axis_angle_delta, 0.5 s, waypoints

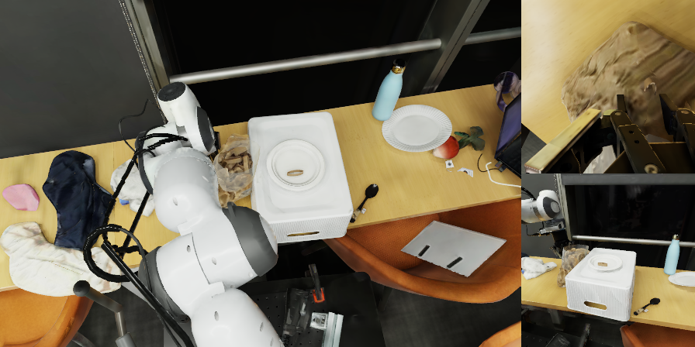R 671 169 132, -3 -18 -98, 91 -40 5, 35. Camera 82 55 1188, 46 -2 -89, -5 -100 0

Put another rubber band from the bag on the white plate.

position: 0.6 0.3 -0.6; rotation: -0.66 -0.59 -0.47 0.2; gripper: 2.2
